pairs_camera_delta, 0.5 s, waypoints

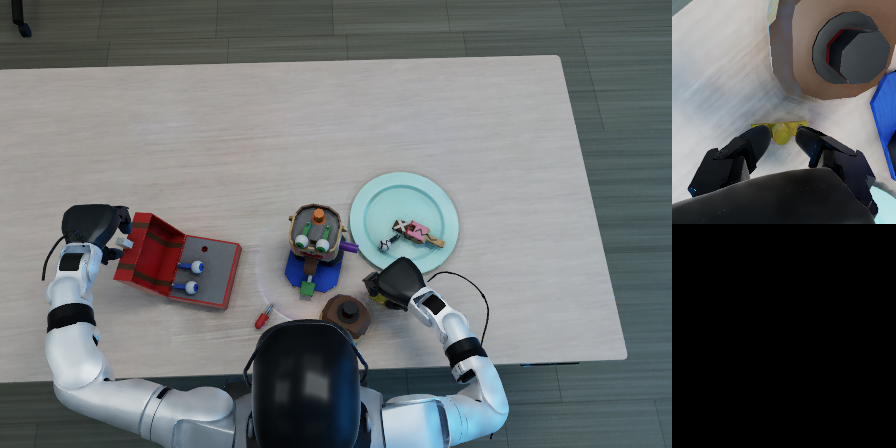R 97 152 1046, -18 38 91, -82 -57 8, 22, tips -9 68 129, -9 95 128, -47 40 57. L -402 31 942, 1 32 95, 18 -93 31, 30, tips 3 64 123, 3 102 129, 45 46 56. Camera 1064, 1 -34 -94

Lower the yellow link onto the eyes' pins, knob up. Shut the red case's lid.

R: position x=+0 y=+2 z=+5 rotation rx=+0.0 ry=+0.1 rz=-0.2 grip=-22 thumb thumb_x=+1 thumb_y=+5 thumb_z=-1 index index_x=+1 index_y=-3 index_z=-1 | L: position x=-1 y=+4 z=+11 rotation rx=+0.0 ry=-0.4 rz=+0.4 grip=-30 thumb thumb_x=-2 thumb_y=+9 thumb_z=-2 index index_x=-2 index_y=-8 index_z=-3
